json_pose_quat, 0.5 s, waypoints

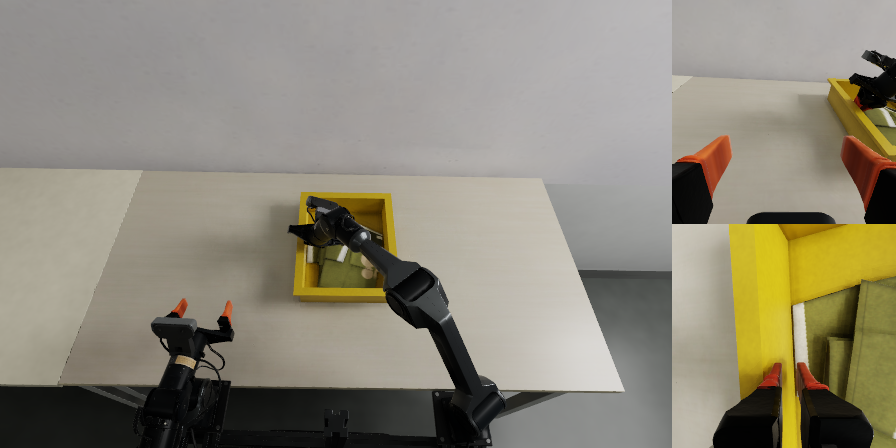R 435 83 64, 30 32 -90, 0 -94 -34, 15. L 178 298 173, 97 -3 -23, -2 -100 7, 100. Camera -138 0 996, 56 1 -83, 5 -100 2
{"right": {"position": [0.435, 0.083, 0.064], "rotation": [0.170, -0.974, 0.027, -0.150], "gripper": 0.015}, "left": {"position": [0.178, 0.298, 0.173], "rotation": [0.031, 0.784, 0.014, 0.620], "gripper": 0.100}}

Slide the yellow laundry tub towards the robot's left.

{"right": {"position": [0.420, 0.188, 0.069], "rotation": [0.227, -0.953, 0.015, -0.199], "gripper": 0.016}}
